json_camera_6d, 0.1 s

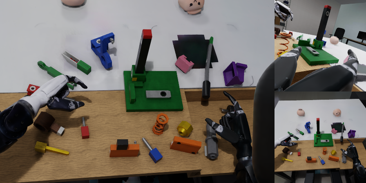R 228 50 923, -83 -56 -1, 53 -80 28, 87, tips -2 76 172, -6 180 180, -16 93 120, -33 96 122, -55 97 120. L -144 13 840, 73 37 58, 7 -88 47, 41, tips -1 107 159, -1 170 167, 8 104 106, 27 105 107, 46 109 110. Camera 849, 13 -54 -83
{"right": {"position": [0.228, 0.050, 0.923], "rotation": [0.160, -0.229, -0.960, 0.534, -0.798, 0.279], "gripper": 0.087, "thumb": [-0.002, 0.076, 0.172], "index": [-0.006, 0.180, 0.180], "middle": [-0.016, 0.093, 0.120], "ring": [-0.033, 0.096, 0.122], "little": [-0.055, 0.097, 0.120]}, "left": {"position": [-0.144, 0.013, 0.840], "rotation": [-0.680, 0.304, 0.668, 0.069, -0.880, 0.471], "gripper": 0.041, "thumb": [-0.001, 0.107, 0.159], "index": [-0.001, 0.170, 0.167], "middle": [0.008, 0.104, 0.106], "ring": [0.027, 0.105, 0.107], "little": [0.046, 0.109, 0.110]}}

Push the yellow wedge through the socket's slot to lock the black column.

{"right": {"position": [0.228, 0.050, 0.923], "rotation": [0.160, -0.229, -0.960, 0.534, -0.798, 0.279], "gripper": 0.087, "thumb": [-0.002, 0.076, 0.172], "index": [-0.006, 0.180, 0.180], "middle": [-0.016, 0.093, 0.120], "ring": [-0.033, 0.096, 0.122], "little": [-0.055, 0.097, 0.120]}, "left": {"position": [-0.172, 0.040, 0.830], "rotation": [-0.747, 0.261, 0.612, 0.091, -0.871, 0.483], "gripper": 0.047, "thumb": [-0.001, 0.107, 0.159], "index": [-0.001, 0.170, 0.167], "middle": [0.008, 0.104, 0.106], "ring": [0.027, 0.105, 0.107], "little": [0.046, 0.109, 0.110]}}
